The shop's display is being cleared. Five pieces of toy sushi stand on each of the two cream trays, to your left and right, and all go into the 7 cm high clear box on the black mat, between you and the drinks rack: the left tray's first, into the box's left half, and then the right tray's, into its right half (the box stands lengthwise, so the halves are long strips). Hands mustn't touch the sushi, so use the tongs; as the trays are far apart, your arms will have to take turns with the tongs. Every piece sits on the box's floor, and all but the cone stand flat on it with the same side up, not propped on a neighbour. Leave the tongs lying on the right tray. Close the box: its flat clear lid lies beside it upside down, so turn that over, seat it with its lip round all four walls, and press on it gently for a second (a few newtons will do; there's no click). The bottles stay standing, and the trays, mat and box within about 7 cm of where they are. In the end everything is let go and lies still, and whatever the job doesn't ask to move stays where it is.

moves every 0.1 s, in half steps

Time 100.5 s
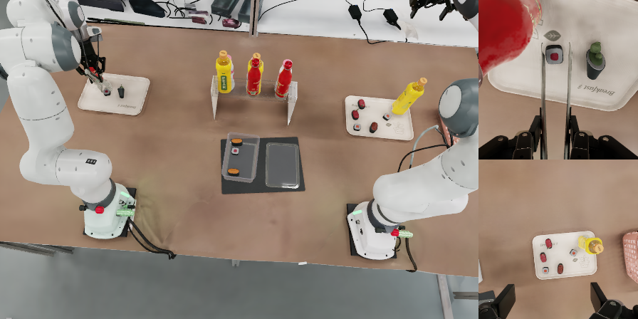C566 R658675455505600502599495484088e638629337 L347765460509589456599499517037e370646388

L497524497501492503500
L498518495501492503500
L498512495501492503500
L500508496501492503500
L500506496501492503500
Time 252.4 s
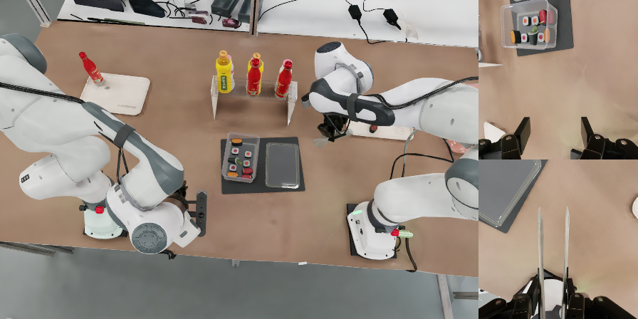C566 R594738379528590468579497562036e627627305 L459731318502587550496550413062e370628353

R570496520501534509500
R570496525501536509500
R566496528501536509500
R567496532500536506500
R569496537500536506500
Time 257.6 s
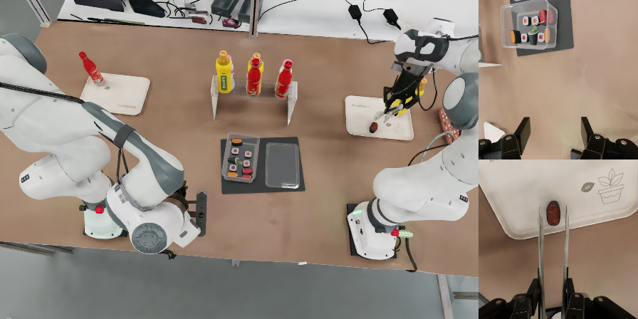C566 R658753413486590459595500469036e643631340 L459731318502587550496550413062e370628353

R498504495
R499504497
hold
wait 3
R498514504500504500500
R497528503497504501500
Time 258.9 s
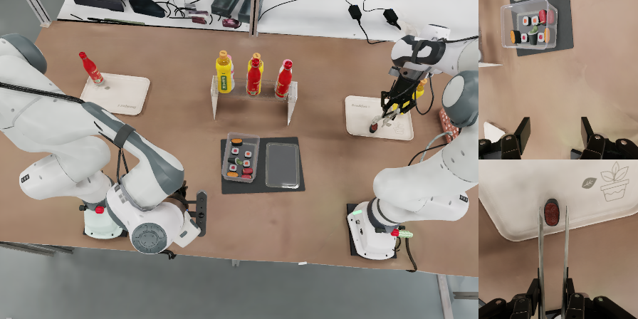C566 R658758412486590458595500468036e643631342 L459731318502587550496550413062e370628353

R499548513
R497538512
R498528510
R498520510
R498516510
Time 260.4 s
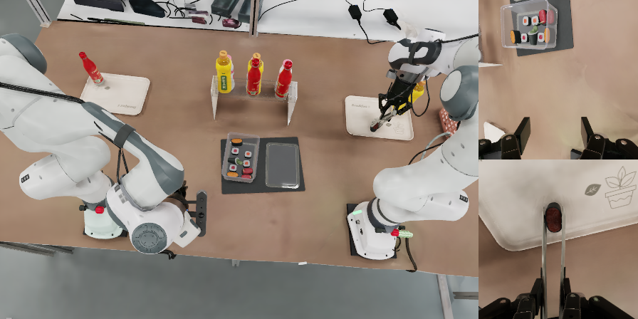C566 R658764414484589457594500466029e645634348 L459731318502587550496550413062e370628353

R495496496
R497496497
R498474499
R498450499
R500420500
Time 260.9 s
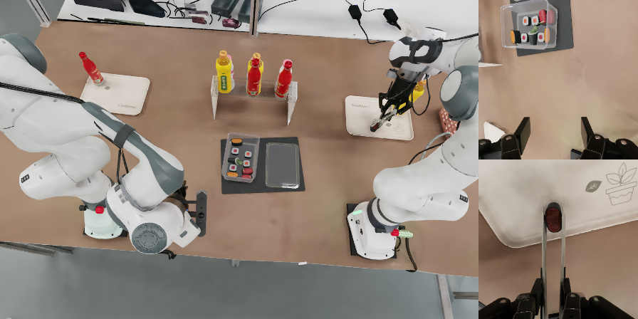C566 R657762413483588456594500466029e645633347 L459731318502587550496550413062e370628353

R501396498
R496380494504498500490
R492374488505496498490
R477378473505488498490
R460386460504482500490
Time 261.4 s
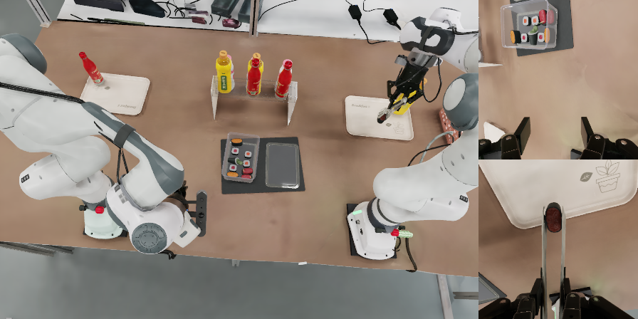C566 R656742413484588455594500467029e642630338 L459731318502587550496550413062e370628353

R441414445504472500490
R429440436504466500490
R431464432505466498490
R432486424505466498490
R433496420505464498490
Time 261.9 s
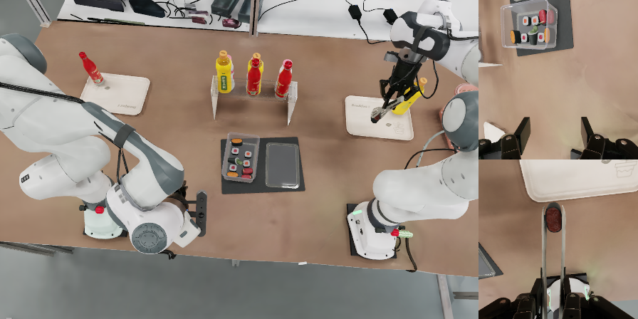C566 R643731405491588453599501484029e636627327 L459731318502587550496550413062e370628353

R434500419504464500490
R432502420504462500490
R431502421505462498490
R432502424507462499490
R429502425507462499490
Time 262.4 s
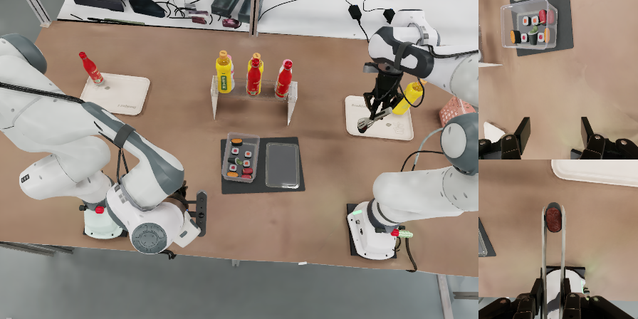C566 R629731393502587451600501505029e631626316 L459731318502587550496550413062e370628353

R428502429506460500490
R433502433508462501490
R430502439506460500490
R428504444506460500490
R428504449506460500490
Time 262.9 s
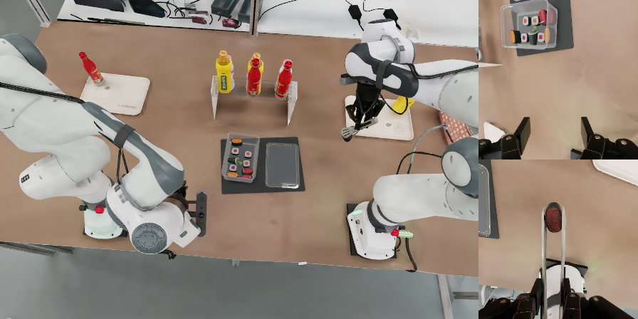C566 R613731384512588453596501527029e629626308 L459731318502587550496550413062e370628353

R426504454506460500490
R424504460506458500490
R428504466506460502490
R425502473506460502490
R420502484507460503490
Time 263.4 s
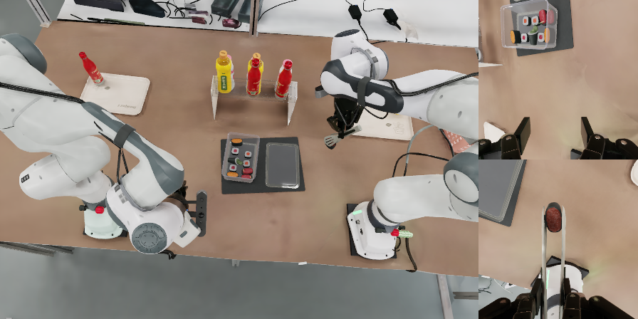C566 R599732377522587456589501546029e628627305 L459731318502587550496550413062e370628353

R419500492507460503490
R413502501506460502490
R406504508503458503490
R405508515501460503490
R403510525499460502490
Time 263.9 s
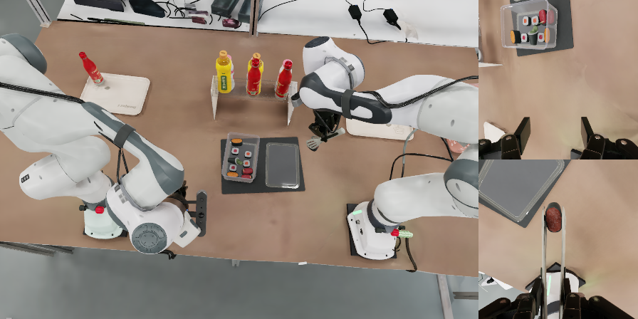C566 R581731374530589466575501566029e626627307 L459731318502587550496550413062e370628353

R405512532500458500490
R408510540501458498490
R408510544501458498490
R407510548501458498490
R405510552502458496490
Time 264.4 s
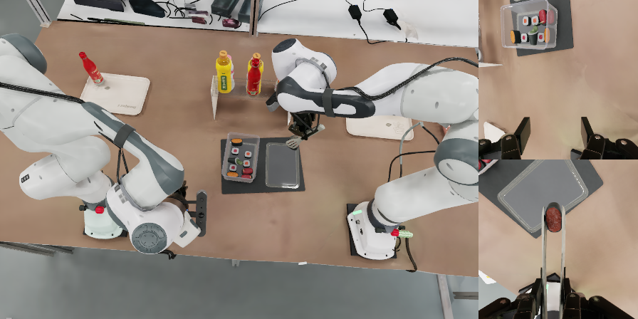C566 R563731377535589472559502581029e621628321 L459731318502587550496550413062e370628353

R432510543502468496490
R430508543502468496490
R428506544502468496490
R417502548503464497490
R432502539503470497490
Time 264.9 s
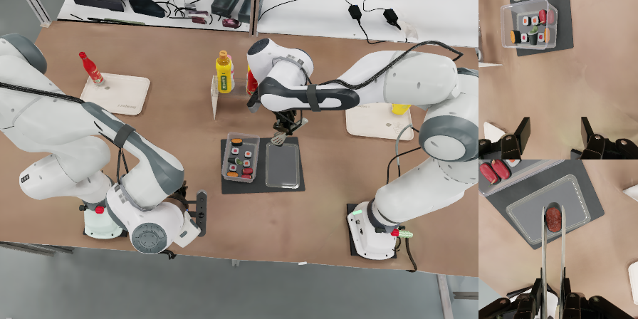C566 R549732382540589478544502590029e616631334 L459731318502587550496550413062e370628353

R427504539503470497490
R423506544503468497490
R413506548503466497490
R430506538503472497490
R433510537501474498490
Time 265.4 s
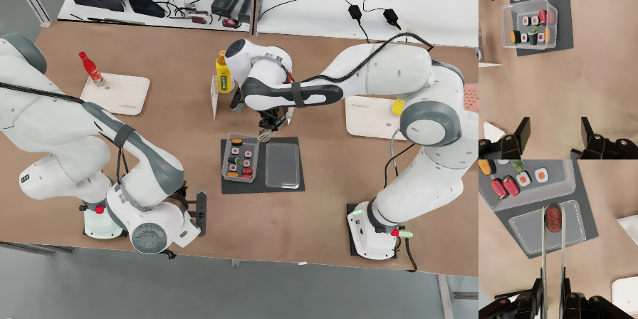C566 R538732387542589484532502595029e610636344 L459731318502587550496550413062e370628353

R439514537501474498490
R443512537503474497490
R445512533503476497490
R451510529503478497490
R461512527504480500490
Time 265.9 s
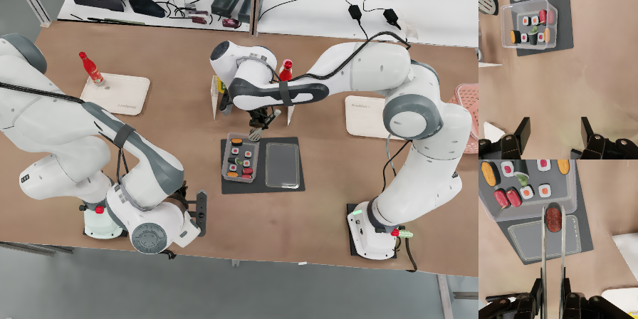C566 R528735390544589488522503598029e603643352 L459731318502587550496550413062e370628353

R470512525504484500490
R477514523504484500490
R480514522505486498490
R480514522505486498490
R478516521505486498490
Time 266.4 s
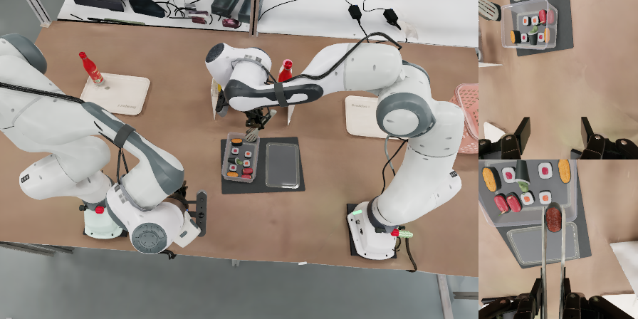C566 R525737391544589489518503598029e601645354 L459731318502587550496550413062e370628353

R481512520505486498490
R485508520505488498490
R490502518507488499490
R492500518507490499490
R495498517507490499490
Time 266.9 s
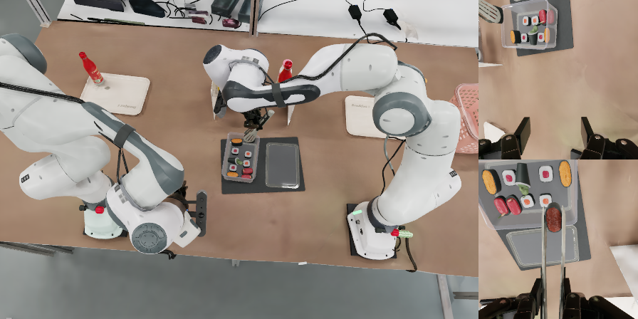C566 R524739392545589490517503599029e599647355 L459731318502587550496550413062e370628353

R493498517507490499490
R493500512504492500490
R494502508503494499490
R498502506
R498502504
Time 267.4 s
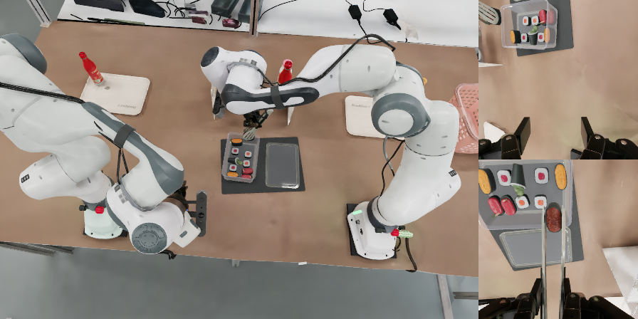C566 R523738394546589494513500599029e598647355 L459731318502587550496550413062e370628353

hold
hold
hold
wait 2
R503518499
R504536500
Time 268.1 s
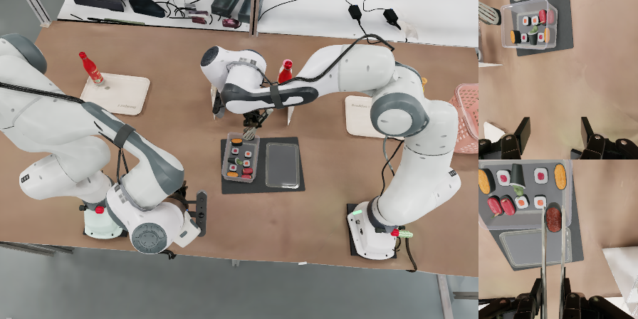C566 R523739394546589494513501599029e598648355 L459731318502587550496550413062e370628353

R504554502
R506568502
R506574502
R506572500
R507562499
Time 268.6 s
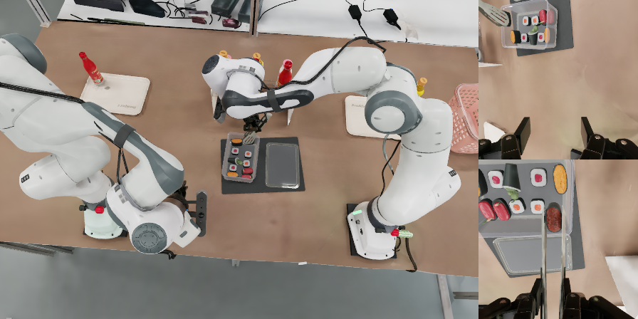C566 R523748395547588493512502599029e597651358 L459731318502587550496550413062e370628353

R506554496
R504546495
R505540493506502502490
R505532493506502502490
R505528493506504502490
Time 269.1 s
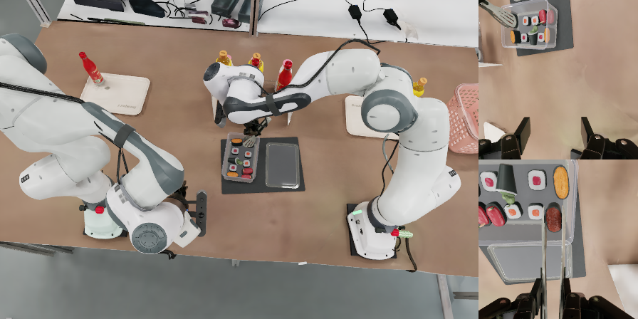C566 R524757395547588493510503599029e596653360 L459731318502587550496550413062e370628353

R505526493506504502490
R505524493506504502490
R504526491506504502490
R505526489506504502490
R504524491506504502490
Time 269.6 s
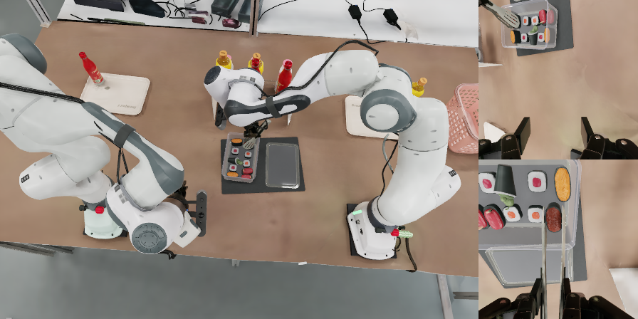C566 R524760395546588493510503599029e596653360 L459731318502587550496550413062e370628353

R504518491506504502490
R505514493504506502490
R504510495504506502490
R504510495504506502490
R504508495504504502514
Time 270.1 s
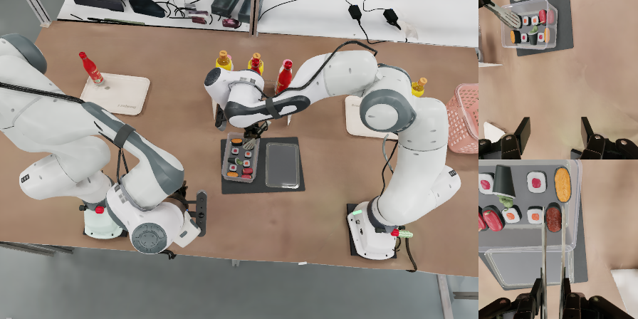C566 R524761394546588493511502599029e596654361 L459731318502587550496550413062e370628353

R503508493504504502506
R504504495504502502506
R505500498
R504496500
R506494502
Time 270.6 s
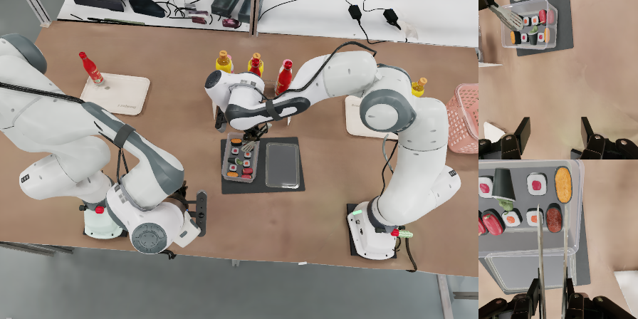C566 R524763393545589493512501599035e596653360 L459731318502587550496550413062e370628353

R506492502
R506492502
R506492502
R506494502
hold
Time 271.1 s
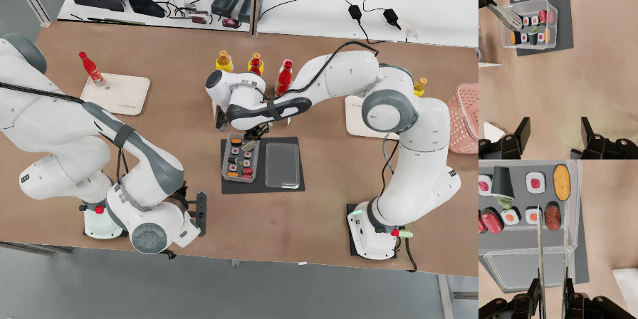C566 R524762394545589494512500599035e596652360 L459731318502587550496550413062e370628353

hold
hold
hold
R496502498
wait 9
R498478499
R498452499
R500420500
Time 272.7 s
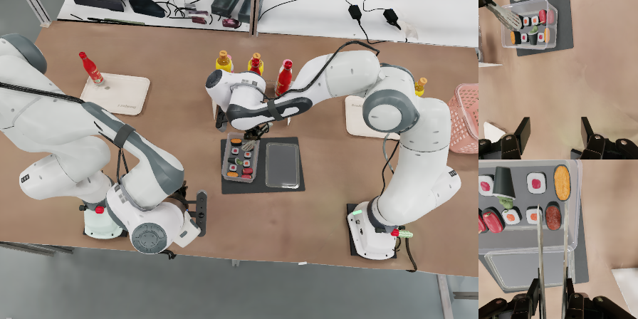C566 R524760394545589495512500599035e597651359 L459731318502587550496550413062e370628353

R502390501
R507372499498502499500
R509366493497506501500
R521378485500520506500
R534390480502532510500
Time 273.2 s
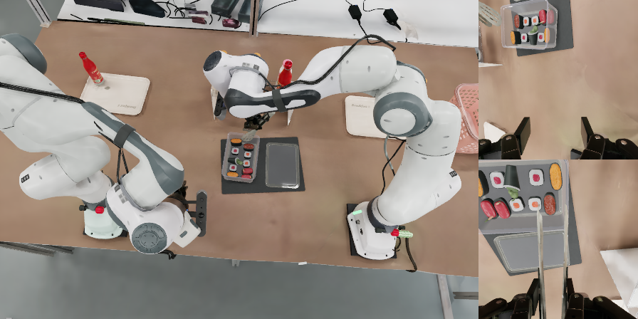C566 R524740395544590496515498599035e601646354 L459731318502587550496550413062e370628353

R548422474505542513465
R558450470509550515465
R562478465513554516465
R563494463515556517480
R561500463515556517484
